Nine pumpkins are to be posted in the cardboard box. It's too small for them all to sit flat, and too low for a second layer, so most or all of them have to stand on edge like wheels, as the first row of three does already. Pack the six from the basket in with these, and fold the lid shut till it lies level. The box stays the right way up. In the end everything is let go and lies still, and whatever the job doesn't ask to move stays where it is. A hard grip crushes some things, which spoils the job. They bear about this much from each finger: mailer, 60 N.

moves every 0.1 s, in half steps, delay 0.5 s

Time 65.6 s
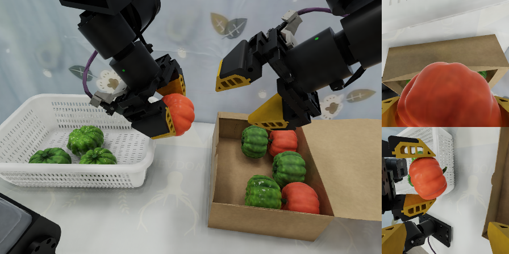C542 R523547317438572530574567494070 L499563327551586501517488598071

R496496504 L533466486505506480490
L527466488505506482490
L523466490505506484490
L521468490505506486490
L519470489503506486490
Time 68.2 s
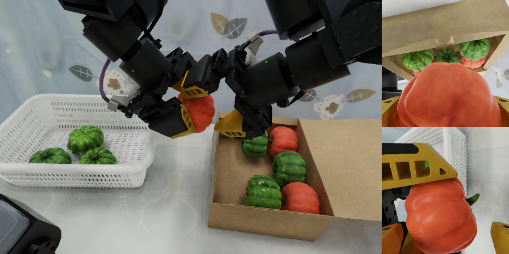C542 R511554322432567531569572495076 L507559324564577501519482597071

R494506504502500498486
R496504504502500498486
R496502502500500500486 L502500500498500500523
R498500502500500500486 L502498500498502500523
R498500500500500500493 L502498498498502500516
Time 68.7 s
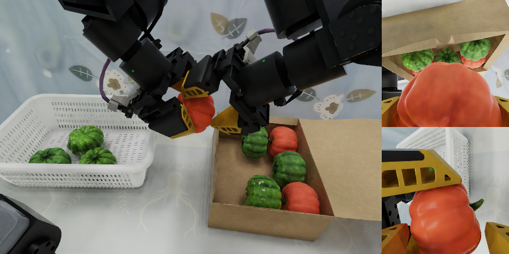C542 R510554323432566532569572495062 L507559324564577501519482597071

R502496500500500500493
R514486495500500498493 L478480500500506502500
R527476490500500494490 L454462499502510504500
R535470489497500492490 L442456496502512506500
R541472489497500484490 L433484487503524514500
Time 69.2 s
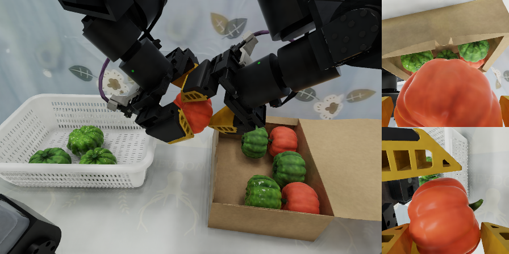C542 R510555323433567532570572495057 L507559325564577502519482597092

R545474491496500478490 L434512477503538520500
R545486491496498472490 L436530473504548526500
R549498490494500468490 L436538475508552527500
R552510492489500465490 L434536477512554529500
R552518492487500463490 L428536479514554531500
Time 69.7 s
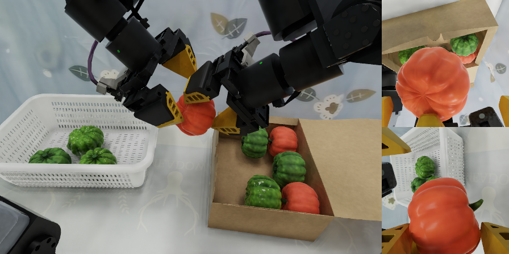C542 R511555323435569531571570493056 L502552328564577505521476595092

R552518494487500463490 L426536481514552533500
R554516492487500463490 L426538481514552533500
R554512492487500463490 L424538481514552533500
R556512492487502461490 L425538483513554535500
R556512492487502461490 L423538483511554535500
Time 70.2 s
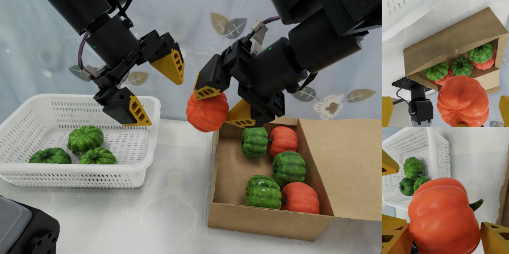C542 R517553323445578530580560492056 L492555327555583496547473584092

R555512490487500461490 L422540482511554535500
R555512488485500461490 L420540482511552535500
R555510488485500461490 L420540478509552535500
R555510486485500461490 L420542476509552535500
R555510484485500461490 L418540476511552535500
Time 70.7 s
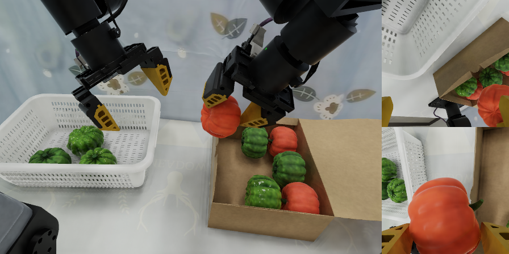C542 R523556324461588526590543489056 L482559329541591495572471563092

R555508484485500463490 L422536480512550533496
R551506484486498467490 L431528485514546531500
R545502483486498469490 L439522490514540527500
R537498481488496477490 L451518491510528521500
R535496481488498479490 L455516491507522520500
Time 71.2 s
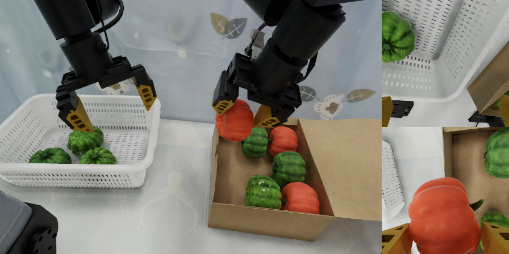C542 R529560325479595523596524485056 L471564329524597495591479536092

R533494480489496481490 L459516491505520518500
R531496480488498479490 L461516489505520518500
R531496480488496479490 L459516489505518518500
R531496480486498479490 L459514489505518518500
R531494480487498481490 L461514489505516518500
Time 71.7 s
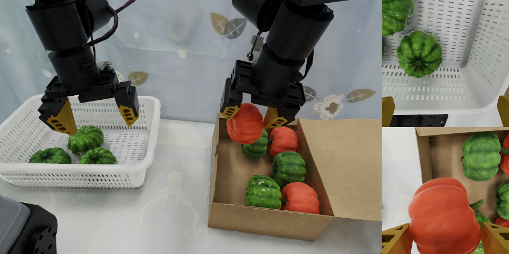C542 R534562326492598520598511483056 L464567329513599498598487513089

R527492480489496483490 L467512490503512516500
R525492478489496487490 L473510490501508514500
R523490478489496489490 L475508490501506512500
R521490478489496489490 L477508488499504510500
R521490478489496489490 L479508485499502510500
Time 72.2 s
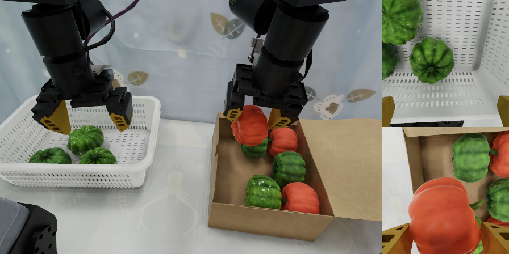C542 R536563326499598519598504482056 L461569330508600501600492503089

R519490479489496489490 L479508485499502510500
R519494479489498491490 L483506487499500508500
R517498479489498493490 L487502493
R513502481492500495490 L494502496
R509500487494500496490 L498502496
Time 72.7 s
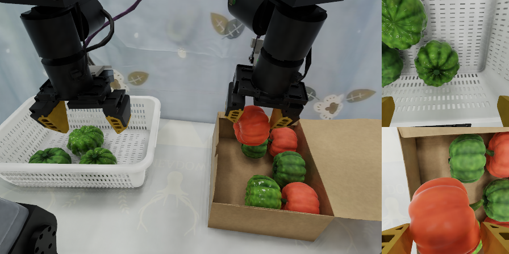C542 R537563327501598518598502483056 L459569330506600503600494498089

R506500494
hold
hold
hold
hold
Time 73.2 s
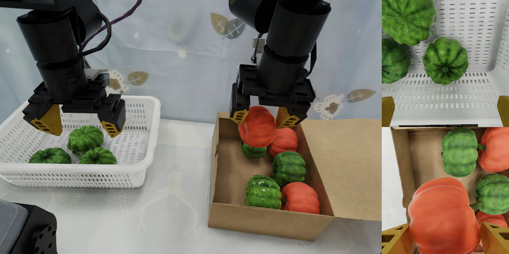C542 R538562324505599514599498484056 L457570329502600503600498498089

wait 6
R502530498 L502522500
R504560496 L502544500
R507588491 L502562502
R504566496 L503544512
R497558508508500505490 L504552522508500499500
R493558517513500507490 L506566526508500499500
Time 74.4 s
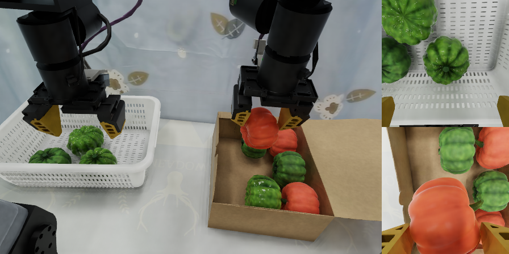C542 R539562323505599513599497484056 L457570328502600502600498498089

R497556512510500505490 L505566520
R505550510508500503490 L505564520
R513542511508500503490 L506558526506500500500
R521536509506500504490 L506552524506500500500
R526528504 L503544520
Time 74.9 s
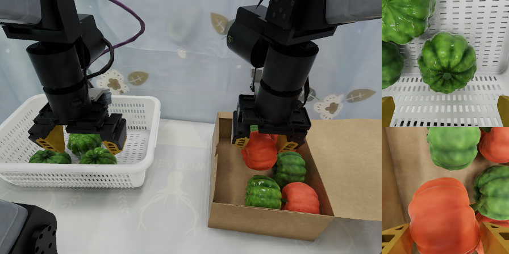C542 R540574321507599510599494485056 L456580326502600500600498498089

R518518505506498504490 L503528520
R510510503506498504490 L503520518
R504506502506498504514 L505516514
R504506500504500504508 L503514510
R504504500 L502512506500500500493
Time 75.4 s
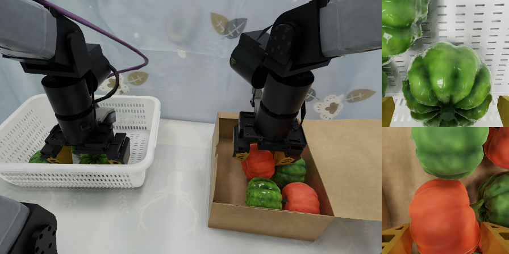C542 R543582321507599511599495484056 L456591326502600500600499498089

R504504498 L502512504498500500493
R504486496 L502510504498500500486
R504468496 L502508504498500500486
R502438498 L502502504500500500486
R502410500 L502500504500500500486
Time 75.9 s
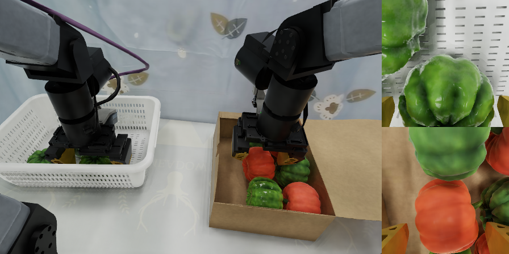C542 R543583322505599512599496485064 L457593328502600503600498498088

R502392498 L500500504500500500486
R497412488503500510500 L502470504500498498486
R490436477499498518500 L504440504500496496493
R482456471500498526500 L506410504498494494493
R470456476502498534500 L512394497495486488493
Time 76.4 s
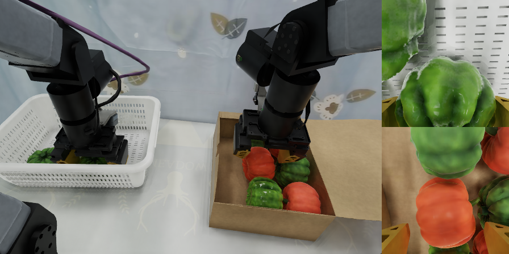C542 R543580322505599513599497485063 L457594328502600502600498498073

R461452483507496540500 L519388485491480483490
R459452485507496542500 L522394474486476479490
R453450485509496547505 L536398467482470473490
R447446486510494553505 L548400466480464467490
R439440488514494559505 L566412465477460464490
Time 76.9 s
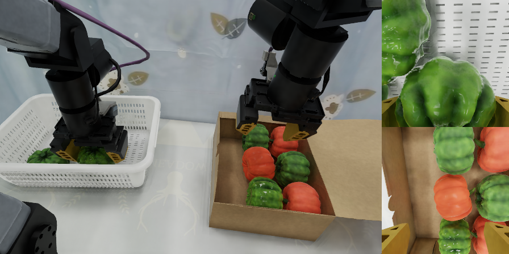C542 R542567323498598518599505485063 L457587331502600503600498499072

R435440493514494561500 L578424466475458462490
R431440495517494563500 L590444465473458462490
R430438497517496565500 L600456469473458460490
R430434497517496567500 L604462474473458460490
R430426499517496569500 L605462480475456460490
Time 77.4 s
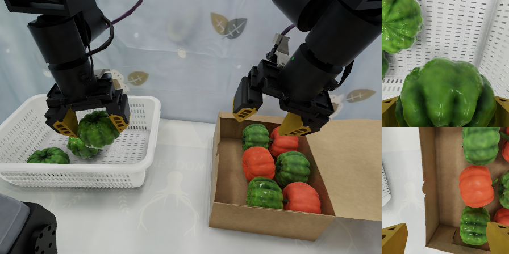C542 R536558320476594523595527486068 L462571332514599501598486515072

R444440504514496553500 L607462488479456459490
R460454507511496537500 L608462496481454459490
R473466508508498526500 L602464499483456459490
R480476505505498520500 L590468496485460463490
R484480505505498516500 L576468495488466467490
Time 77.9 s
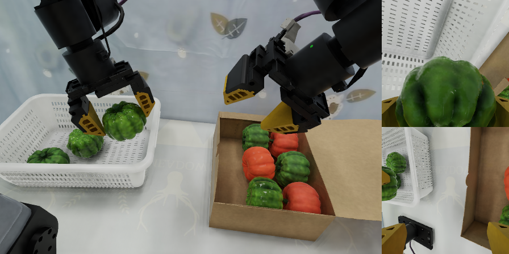C542 R527551318448580529582556492069 L477565328533594495587471540072

R484482503505498514500 L554466496494476474490
R488482503507498512500 L546464497496480476490
R492486503505498508500 L542466495498484478490
R494492500 L541470491498488478490
L537470489501490480490
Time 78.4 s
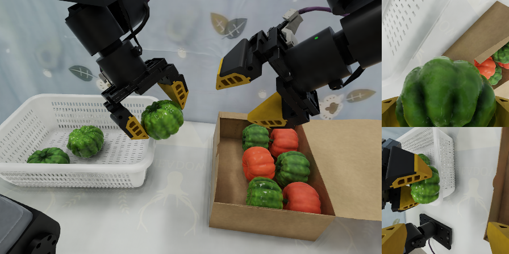C542 R523546318437571531573568494069 L494564327550586495568464563072

L533468492501492480490
L531468492501492480490
L531468492501492480490
L531468490503494482490
L525468488503498484490
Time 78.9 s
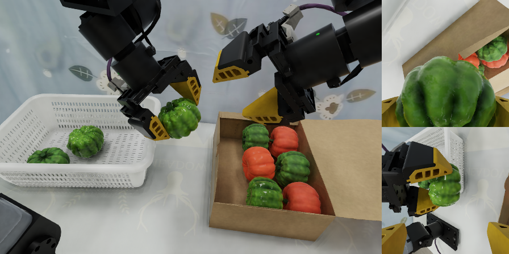C542 R521544318433567532569572496069 L501563327557582498557463573072

L517468491505500486490
L513470491505502488490
L511472489505502488490
L511472487505504488490
L509472487505504488490
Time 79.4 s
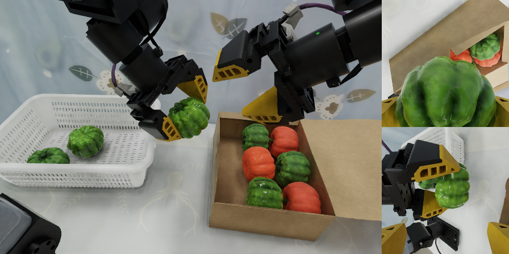C542 R521544318433566532569572496069 L505563327560580500550462577072

L509476489505504490490
L506486494502502494490
L504496496
hold
hold
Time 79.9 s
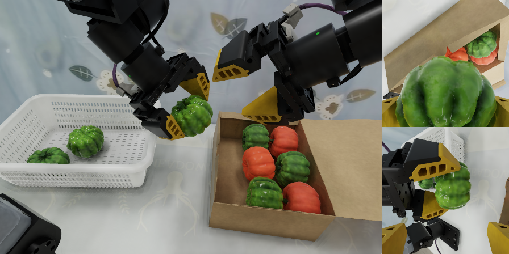C542 R521544318433566532569572496069 L506561327562578502548460578072

hold
R483522511500500500506
R464542523500500500506
R446560534
R456544531
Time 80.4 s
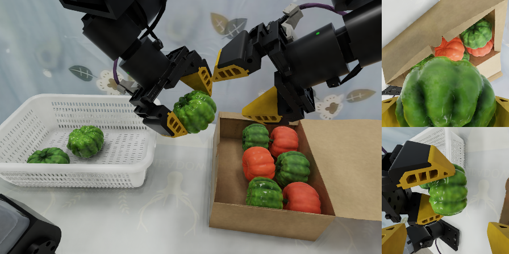C542 R521544318433566532569572496069 L507559326565576502548457577072

R462526535508504501500
R466514534510506503500
R468514528508504503500
R475516520504504502500
R485508515506504502500
R491502513506502502500
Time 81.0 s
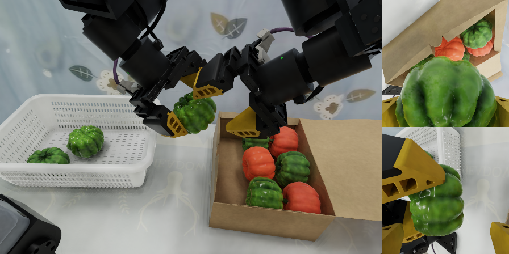C542 R515553320434569529571570494075 L507559326565576502548457577072

R493502511504502502493
R495502508504500502493
R495502508504500502486
R496504506502500500486
R498504506502502500486
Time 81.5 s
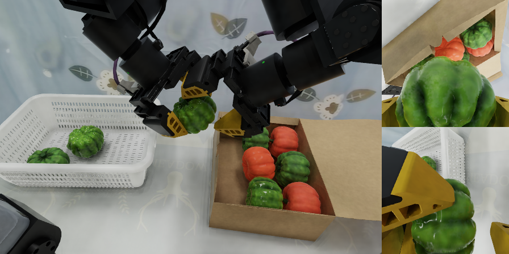C542 R511555323433568531570571495075 L507559326565576502547457577072

R500504504500502500486
R502506502500502500486 L500502500500502500523
R502504502500502498486 L500500498500502500523
R502502502500502498486 L500500498500502500516
R500494500500500500493
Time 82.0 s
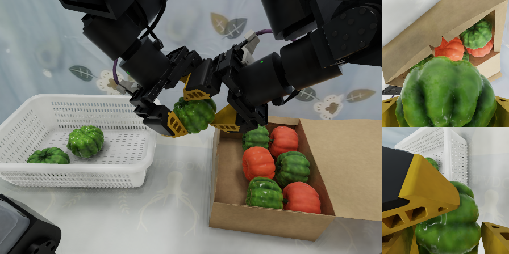C542 R511555324432567532569572496056 L507559326565576502547457577072

R510484497500498500493 L476484502502504502500
R520474495500498498493 L450466504504506506500
R527466492 L432450505505508508500
R534470500497498488490 L419462516513516517500
R535474508499496482490 L415490514520526525500
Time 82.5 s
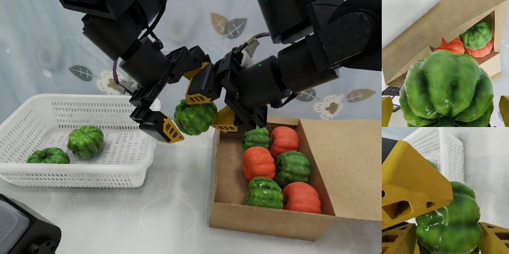C542 R511556325434568533570571495051 L507559326565576502548457577092

R533486512496496478490 L409522511521532535500
R535506516492496473490 L403534515523534542500
R539520515490498469490 L399532521527536544500
R541516517492498469490 L400528527531538544500
R541512517494498468490 L396528530531536546500
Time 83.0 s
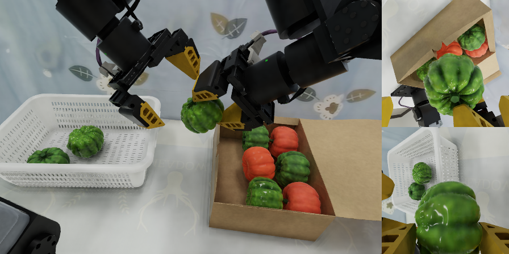C542 R514555326437570533572569492051 L498553329562578504553454571092

R541512519494498468490 L396528530531536546500
R541512519492498467490 L394530530530536548500
R543514519490500467490 L394534528530536548500
R545514517490500467490 L394538528530536548500
R547514517490500467490 L392538530530536548500
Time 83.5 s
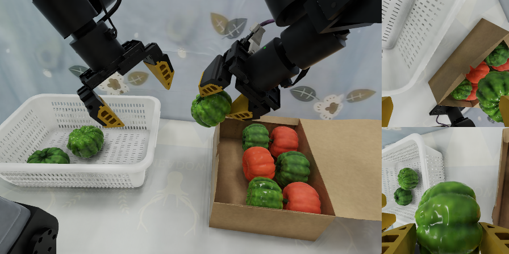C542 R519556331447579531581558490051 L482559333546588506574458552092

R545512513490500469490 L398528535533534546500
R541510511490498471490 L407518539533530542500
R538508505490498475490 L418510536533526536500
R532502498493498480490 L440500530526516528500
R530500496493498482490 L448498526524512524500
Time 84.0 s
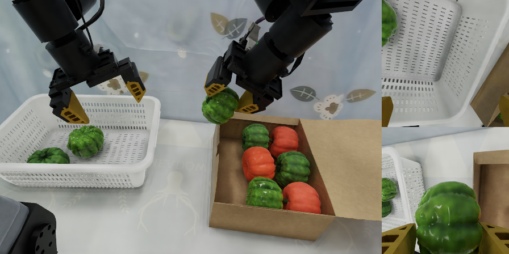C542 R523559337462588529589543487051 L466564337527596512591471528092

R528500496493498484490 L452496524522510523500
R524498498491498487490 L449498522520508521500
R524500496491498487490 L451496520518506521500
R524498494491498487490 L457494519517504519500
R524498494491498489490 L459494517517504517500
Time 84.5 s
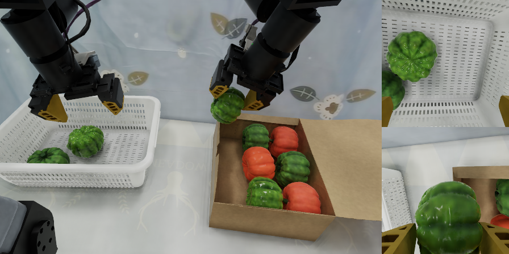C542 R528562341473592527594531485051 L455569341514597520598484508092

R524498494491498489490 L459494517517502517500
R524498494491498489490 L457492517515502517500
R522498492493498488490 L465490517513500515500
R519496491493498490490 L469488514513498513500
R517494489493498492490 L475488512511496511500
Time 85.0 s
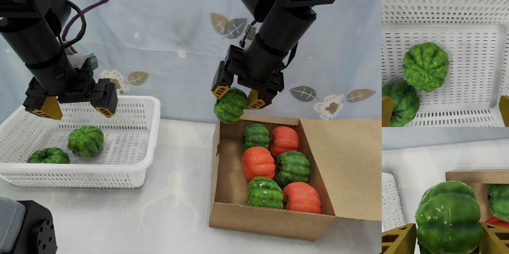C542 R529563343478594526595527485051 L451571343510596525599490499092

R515494489493498492490 L475490510509494509500
R515494489494496494490 L475488510509492509500
R515494489492496495490 L475488510509492509500
R513496489494498494490 L480490507509494507500
R509500487494498496490 L486492505506496506500
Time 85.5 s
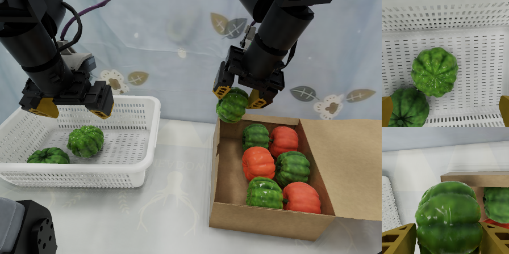C542 R530563343481595526596524484051 L448571344508596528600493495092

R505502488494498496490 L494498502
R503502492 L498500502
hold
hold
hold
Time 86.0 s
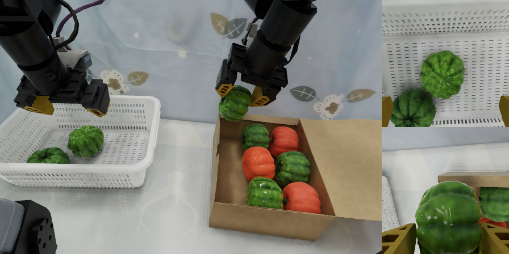C542 R531562343482595525596522485051 L446570345504595531600497496092

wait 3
R502524502 L500532502
R504552500 L500562506
R504558498 L500564504
R502564498 L499570510
R497558508506500504490 L497572518
R495548510508500503490 L497566516
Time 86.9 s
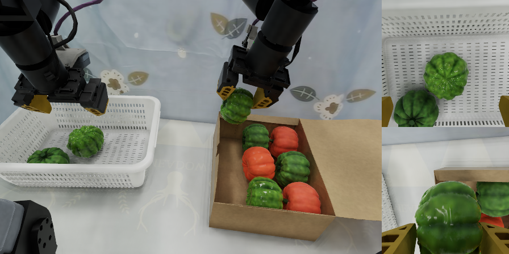C542 R532563342483596523597520485050 L445570345502594533600499497092

R497548512506500504490 L499562514
R495546514506500504490 L497554516
R497544512506500504490 L497546516
R499538510506500504490 L499540510
R499528508506500504490 L499524510
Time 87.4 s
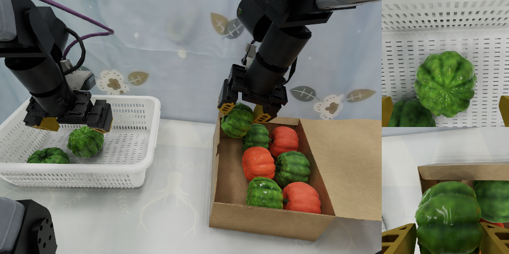C542 R533572340485597520597519484050 L445583344503595531600498497092

R497522508506500504490 L499516508
R496518504504498502514 L498514504
R498516502502498502508 L500514500
R500512500 L500514498496500498493
R500512500 L500512496496500498493
